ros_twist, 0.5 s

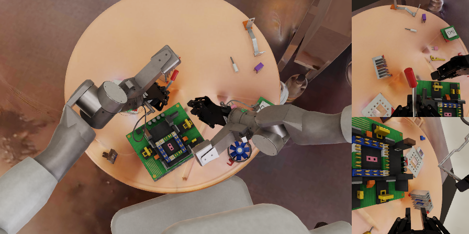R 383 -102 146, 57 52 -64, 67 16 72, 18. L 430 -38 206, 16 -55 -82, -94 -35 4, 6. Camera 113 32 1304, 22 -7 -97, -30 -95 0

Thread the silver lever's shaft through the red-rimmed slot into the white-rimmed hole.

right_twist: {linear: {x: -0.057, y: -0.136, z: -0.098}, angular: {x: 0.72, y: 0.18, z: -0.38}}
right_gripper: {position: 0.017}
left_twist: {linear: {x: -0.011, y: -0.200, z: -0.025}, angular: {x: -0.87, y: -0.65, z: 0.66}}
left_gripper: {position: 0.000}
